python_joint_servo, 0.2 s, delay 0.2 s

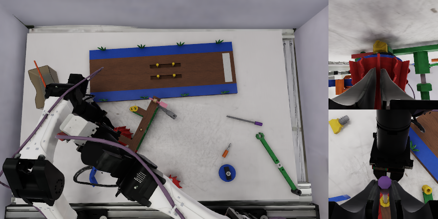R joints 57 124 123 -34 3 -1, 331 191 228, 50 67 -55, 82 -57 5, 13. L joints -4 132 103 -79 26 -48, 344 187 51, -30 -42 -86, 75 -66 6, 3. Camera 310 -6 841, 13 -1 -99, 0 -100 1
right.servo_j([1.000, 2.158, 2.147, -0.586, 0.052, -0.014])
right.gripper.move(0.013)
left.servo_j([-0.061, 2.295, 1.799, -1.371, 0.451, -0.830])
left.gripper.move(0.003)

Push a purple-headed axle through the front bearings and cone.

right.servo_j([1.001, 2.148, 2.122, -0.560, 0.057, -0.014])
right.gripper.move(0.012)
left.servo_j([-0.053, 2.307, 1.820, -1.383, 0.449, -0.823])
left.gripper.move(0.000)
